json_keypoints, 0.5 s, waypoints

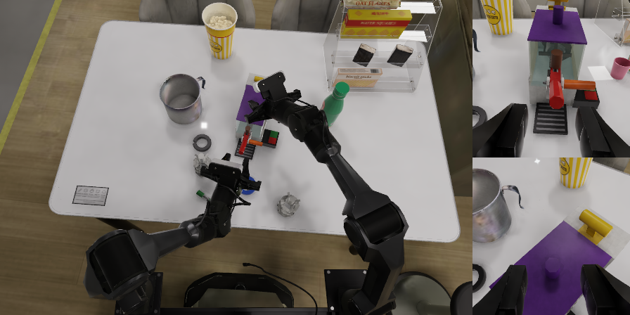R 501 -10 215, 65 43 -63, 54 -84 -1, 39. L 344 49 150, 92 -20 -35, -22 -98 0, 35. Camera 13 40 978, 38 1 -92, 6 -100 1
{"right": {"points": [423.1, -60.7, 290.5, 484.6, 15.3, 214.9, 517.0, -34.5, 214.5]}, "left": {"points": [233.8, 73.7, 191.1, 337.7, 22.4, 149.7, 349.6, 76.3, 149.6]}}

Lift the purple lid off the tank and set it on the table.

{"right": {"points": [444.5, -47.4, 256.7, 507.0, 27.9, 181.1, 539.4, -22.7, 181.2]}, "left": {"points": [233.8, 73.7, 191.2, 337.9, 22.8, 149.8, 349.6, 75.8, 149.7]}}
